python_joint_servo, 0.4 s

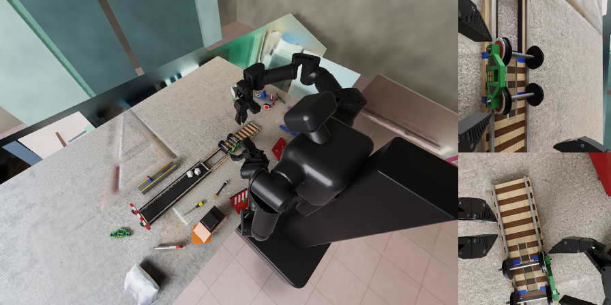R joints -91 -41 98 -89 4 -27 82, 459 -121 120, 0 0 -100, 20 98 0, 21. L joints 8 17 -41 -131 42 43 66, 370 12 30, 77 -1 -64, -1 -100 1, 108. Camera -38 468 996, 38 -36 -85, -70 -71 -1
right.servo_j([-1.584, -0.710, 1.717, -1.562, 0.073, -0.467, 1.428])
right.gripper.move(0.021)
left.servo_j([0.135, 0.302, -0.723, -2.279, 0.730, 0.744, 1.151])
left.gripper.move(0.108)

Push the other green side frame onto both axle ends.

right.gripper.move(0.022)
left.servo_j([0.169, 0.316, -0.738, -2.359, 0.742, 0.771, 1.206])
